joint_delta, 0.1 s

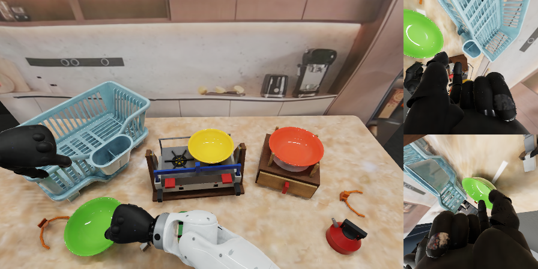R joints -76 -81 36 -85 -119 -22 -15, 318 208 87, 10 40 -91, -25 -87 -41, 25, tips -5 -135 184, -6 -164 184, -10 -140 106, 3 -137 95, 18 -130 87. L joints 125 -19 -125 -113 70 -48 7, 387 347 270, 0 0 -100, 77 -64 0, 24, tips -4 137 180, -2 171 178, -15 141 92, 4 140 85, 17 139 82. Camera 92 -13 692, 70 2 -71, 2 -100 -1

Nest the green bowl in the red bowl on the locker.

R510486494516499497496504t500500500i500500500 L499500500500500499500504
